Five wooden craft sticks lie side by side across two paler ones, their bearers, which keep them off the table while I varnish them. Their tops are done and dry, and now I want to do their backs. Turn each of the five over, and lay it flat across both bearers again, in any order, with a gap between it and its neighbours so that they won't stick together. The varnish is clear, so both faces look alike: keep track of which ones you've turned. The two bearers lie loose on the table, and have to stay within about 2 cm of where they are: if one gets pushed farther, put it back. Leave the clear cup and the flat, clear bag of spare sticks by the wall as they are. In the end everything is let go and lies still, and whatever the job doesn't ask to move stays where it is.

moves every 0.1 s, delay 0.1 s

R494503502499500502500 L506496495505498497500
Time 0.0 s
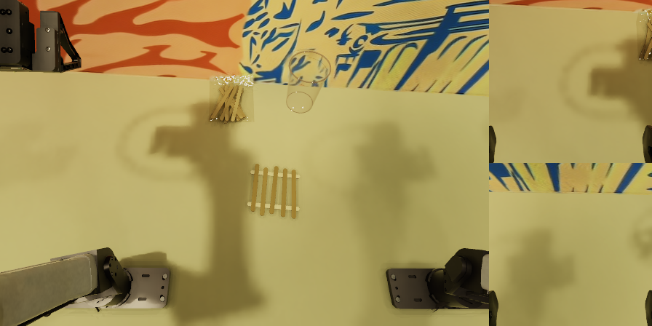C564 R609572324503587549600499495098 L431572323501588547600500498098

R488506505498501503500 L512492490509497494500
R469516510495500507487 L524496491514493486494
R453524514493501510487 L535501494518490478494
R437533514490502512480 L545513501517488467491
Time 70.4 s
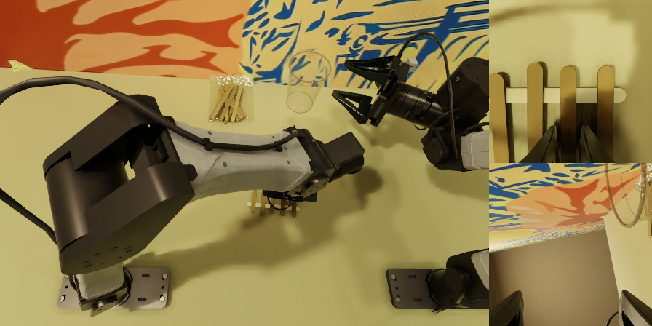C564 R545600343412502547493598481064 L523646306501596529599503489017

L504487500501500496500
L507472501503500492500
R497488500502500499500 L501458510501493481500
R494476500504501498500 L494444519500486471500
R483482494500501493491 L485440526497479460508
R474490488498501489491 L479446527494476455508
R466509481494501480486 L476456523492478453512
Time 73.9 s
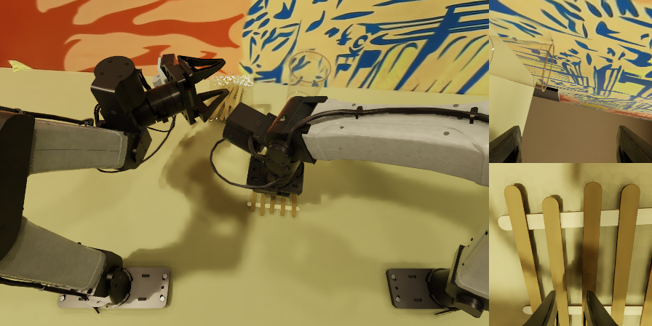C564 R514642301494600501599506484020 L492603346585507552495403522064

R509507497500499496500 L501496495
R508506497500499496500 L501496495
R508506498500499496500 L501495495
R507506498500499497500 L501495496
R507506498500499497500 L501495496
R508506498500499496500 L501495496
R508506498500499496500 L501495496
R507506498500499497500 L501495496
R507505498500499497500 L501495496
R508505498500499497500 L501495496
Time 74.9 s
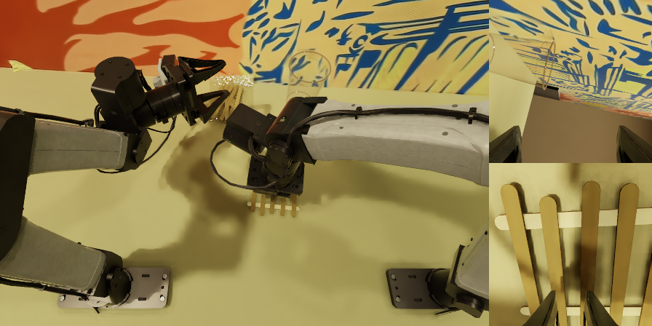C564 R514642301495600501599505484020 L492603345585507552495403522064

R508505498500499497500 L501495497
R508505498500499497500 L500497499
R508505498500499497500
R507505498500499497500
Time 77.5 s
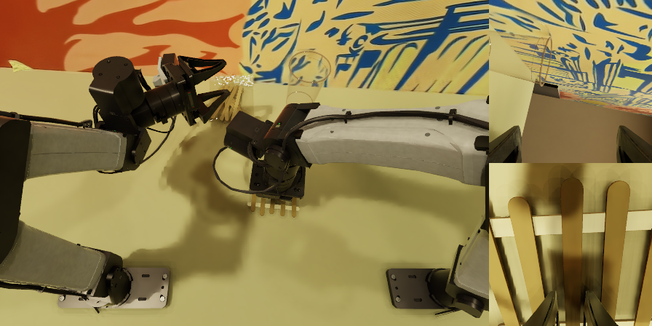C564 R516646300500600499599500485019 L493602344586506551495402520064

R503507498499500497488
R502507498
R502507499
R502507499
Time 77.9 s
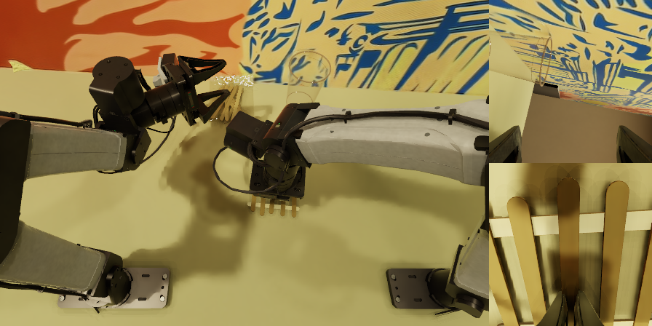C564 R517646300500600499599500485008 L493602344586506551495402520064

R502507499
R502506499
R502507499
R502507499
R502507499
R502507499
R502506499
R502507499
R501507499
R498495501501500501500
R496483503503500505500
R494478503504500506500
R494474504505500507500
R493467508505503511500 L501500499
R492463512505505514500 L503500499500501500500
R485463519504511524500 L505500497500502500500
R476465525503515534500 L508500495500503500500
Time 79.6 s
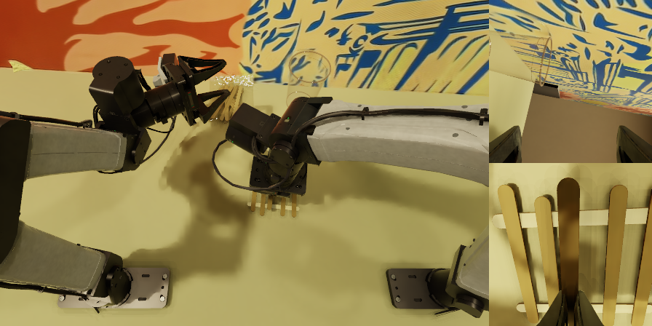C564 R515641301495600502599505485008 L493602344586506551495402520064

R477466528499517539500 L511500493500504500500
R479467525495516541500 L513500492500505500500
R483464523494514543500 L515500490500505500500
R487460520493511544500 L517500490500506500500
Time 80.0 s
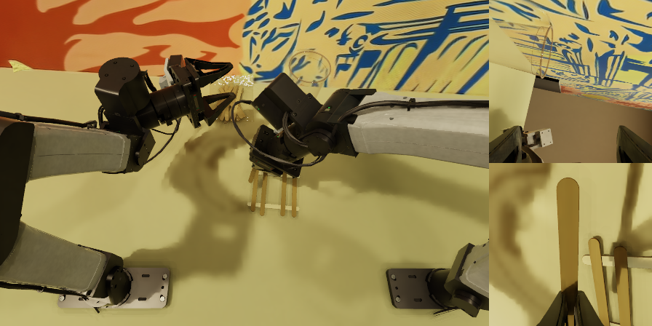C564 R506633315454587514583548471008 L496602342588506547496402521064

R494452515494507544500 L518500488500506500500
R500446512495503544500 L518500488500506500500
R509442504497498542500 L519500487500506500500
R516441498499494541500 L519500486500506500500
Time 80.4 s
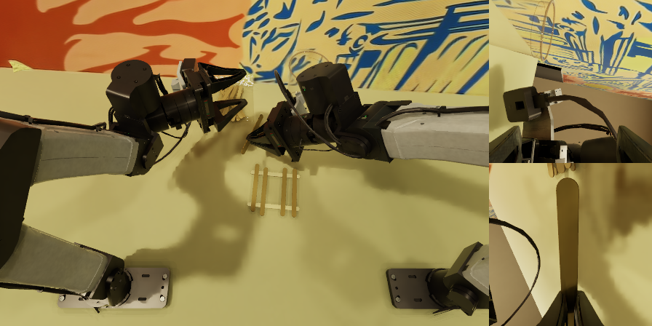C564 R503624324424561522553578466008 L502602338591506541497402521064

R524442486502490537500 L519500486500507500500
R529444477503486534500 L518500486500506500500
R528452469504484527500 L518500486500506500500
R525459466505484521500 L517500485500506500500
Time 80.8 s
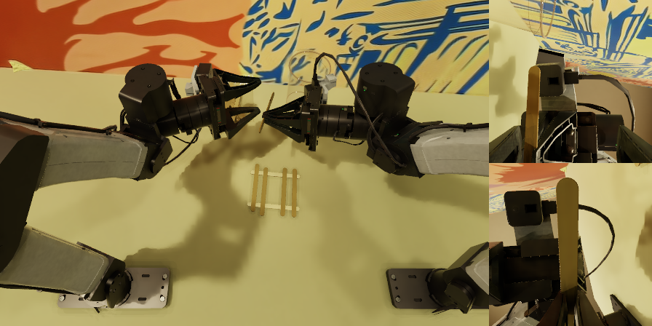C564 R511606326404518523513597477008 L509602333594506533499402521064

R511479468501485513500 L516500486500506500500
R500494473497487507500 L515500487500506500500
R497500483496491503500 L514500487500505500500
R499503491497495500500 L513500488500505500500
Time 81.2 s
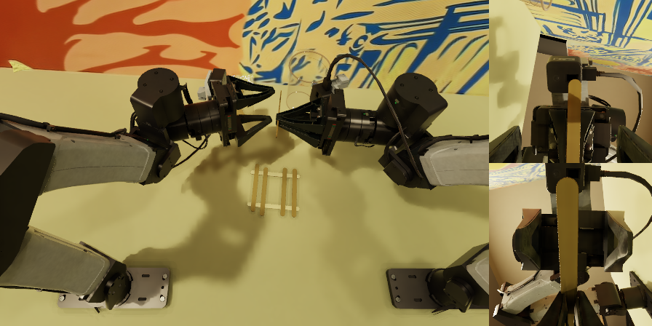C564 R515599319401503513500598482008 L514602328596506527500402521064

R500498493499497501500 L510500490500504500500
R500496493501497501500 L508500492500503500500
R500496493500497501500 L506500494
R500496494500497501500 L505500496
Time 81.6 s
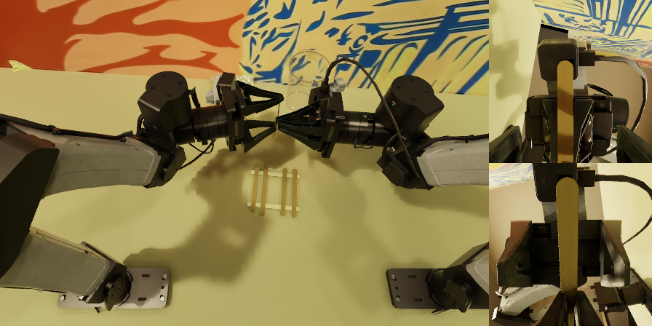C564 R515601319401504512501598480008 L517602324597506522501402521064

R500495494501497501500 L503500498500501500486
R500495493501497501500 L501500500500500500486
R500495494501497501500 L501500500500500500493
R500495494501497501500
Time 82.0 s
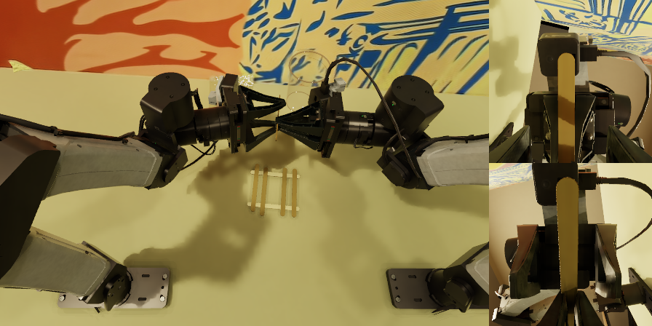C564 R515601319401504512501598480008 L518602323598506521502402521051

R500495494501497501500
R500495494501497501500
R500495494501497501500 L501500500500500500483
R500496494 L501500500500500500483
R500496495 L500500501500500500492
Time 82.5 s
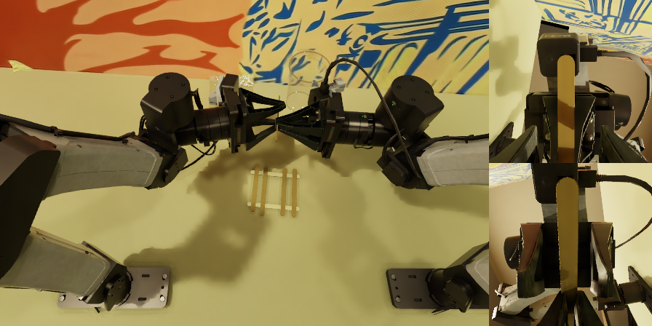C564 R515601318401503510501598479008 L518602323598506521502402521038

R500496497
R500495498
R500495498
R500495498
R500495498
R500495498
R500495498
R500495499
R501496499
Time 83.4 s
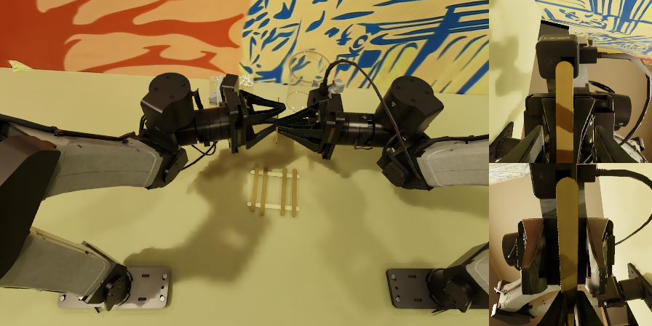C564 R514601317400503509501598480008 L518602323598506521502402521034

R501497500
R501497500
R500497500
R501497500
R501497500
R501497500
R501497500
R501497500
R500497500
R500498500
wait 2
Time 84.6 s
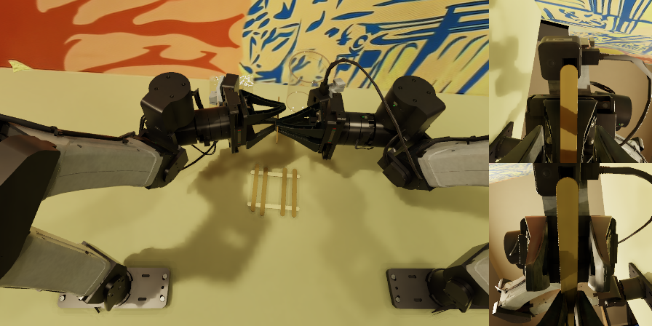C564 R515600317400503509501598480008 L518601323598506521502402521034

hold
L501500500500500500473
L501500500500500500473
L500501500500500500489
hold
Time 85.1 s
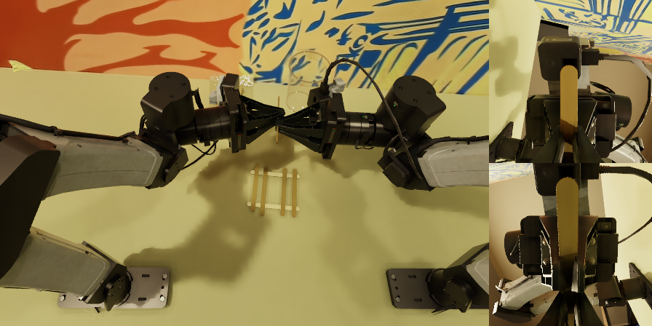C564 R515600317400503509501598480008 L518601323598506521502402521008

hold
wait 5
R500500501500500500514
R500500501500500500515
R500500500500500500509
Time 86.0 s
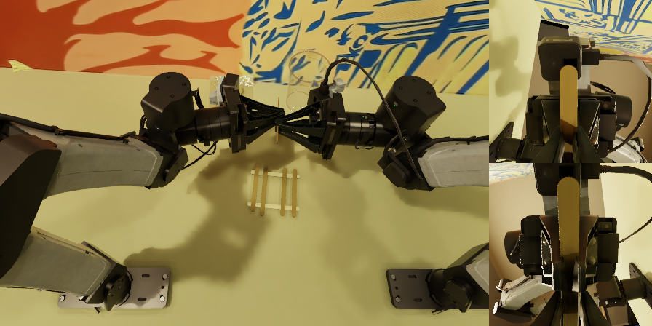C564 R515600317400503509501598480018 L518602323598506520502402521008

hold
hold
hold
R507500509500503500540
R514500517500506500540
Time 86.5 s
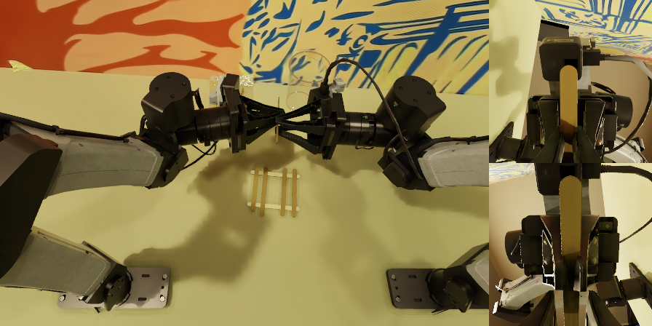C564 R515600317400503509501598480033 L518602323598506520502402521008

R522500526500510500520 L497489508502497500500
R529500533500512500500 L494478516505495500500
R537500537500515500500 L508497519501494508500
R542500539500516500500 L521517520499493516500
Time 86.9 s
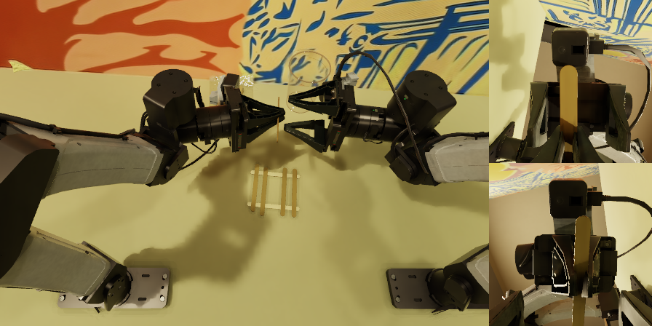C564 R521600324402503518499598480064 L519602325597509521504403524008

R546500539500517500500 L529534516500492527500
R547500537500517500500 L531542512503492534500
R545500532500515500500 L523540507510494539500
R542500528500514500500 L516537503515496541500
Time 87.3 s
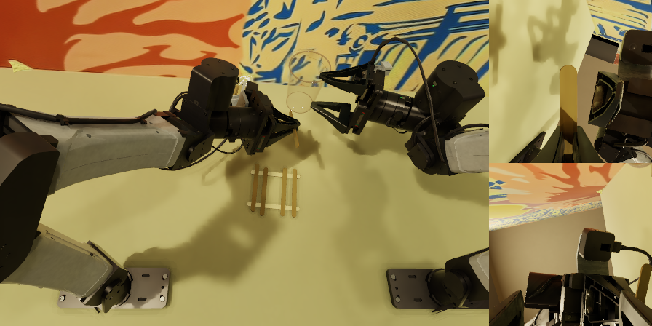C564 R534600336406503534496598481064 L527613325591537520529410534008

R533500521500511500500 L505534497518501544500
R525500515500508500500 L498533493519505545500
R511500507500504500500 L490526490521510545500
R501500501500500500500 L485521488521514545500
